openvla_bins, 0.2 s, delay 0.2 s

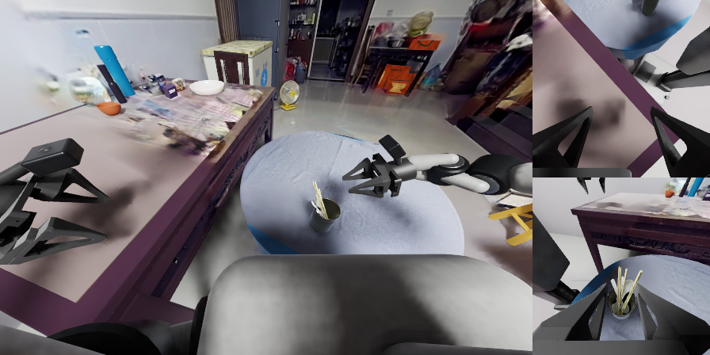R 225 16 420, -91 29 28, -1 -71 70, 43. L -299 69 277, 42 42 80, 54 60 -59, 89. Base. Camera 531, 0 -70 -71

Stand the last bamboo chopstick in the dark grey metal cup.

147 125 125 128 129 128 127 128 128 128 128 128 128 253 128 128 128
